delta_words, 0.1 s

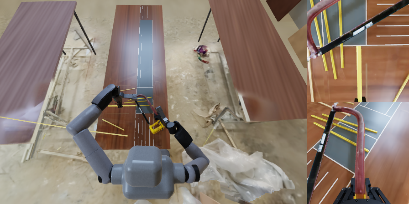R 42 1170 413, -41 65 64, 85 2 53, 20. L -258 1099 464, 0 100 0, 2 0 -100, 7. Camera 1226, 1 91 41, 100 -1 0

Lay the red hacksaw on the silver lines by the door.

R left 15 up 4 near 25 tipaway 1 ccw 7 close 20 L close 7
